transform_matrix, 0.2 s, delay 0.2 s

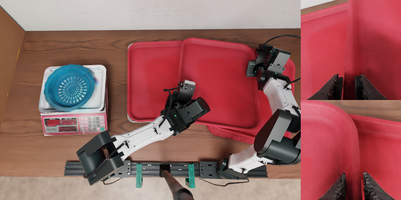R 456 -407 142, 66 -19 -73, -13 -98 14, 15. L 312 -53 176, 82 -3 -57, -17 -97 -19, 12. Camera 32 45 916, 31 2 -95, 1 -100 -2
right matrix: 0.740 -0.131 0.660 0.456 -0.004 -0.982 -0.191 -0.407 0.673 0.139 -0.726 0.142; gripper: 0.015
left matrix: 0.545 -0.165 0.822 0.312 -0.247 -0.969 -0.031 -0.053 0.801 -0.186 -0.569 0.176; gripper: 0.012

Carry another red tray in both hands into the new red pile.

right matrix: 0.680 -0.175 0.712 0.435 0.004 -0.970 -0.242 -0.479 0.733 0.167 -0.659 0.180; gripper: 0.000
left matrix: 0.502 -0.181 0.846 0.307 -0.248 -0.967 -0.059 -0.123 0.828 -0.180 -0.531 0.186; gripper: 0.000
